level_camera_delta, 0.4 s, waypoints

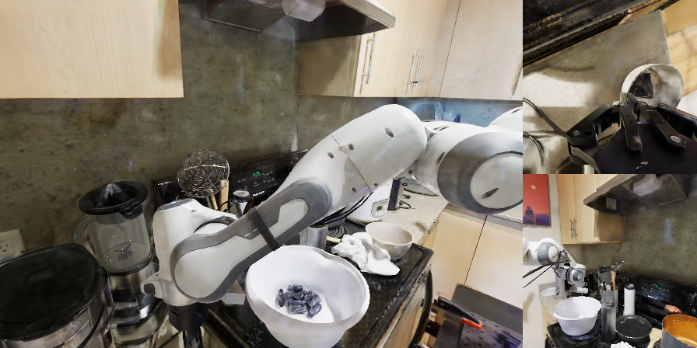R -115 542 387, 10 99 -14, 38 -17 -91, 3. Camera 548, 1 31 95, 100 -3 0

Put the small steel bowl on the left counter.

R493519493496498502536
